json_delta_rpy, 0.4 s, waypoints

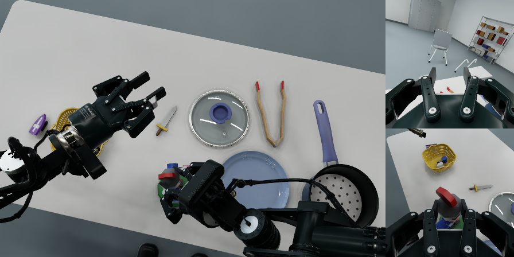R 309 40 209, 33 64 -70, 88 -48 -3, 41. L 457 99 349, 76 -65 -8, -59 -73 33, 53. Camera 205 -28 992, 27 5 -96, 19 -98 0

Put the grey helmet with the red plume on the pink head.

{"right": {"position": {"x": 3.4, "y": -3.7, "z": -16.5}, "rotation": {"roll": 0.5, "pitch": 0.1, "yaw": 0.7}, "grip": 0.00}, "left": {"position": {"x": -0.2, "y": -0.1, "z": 0.2}, "grip": 0.62}}
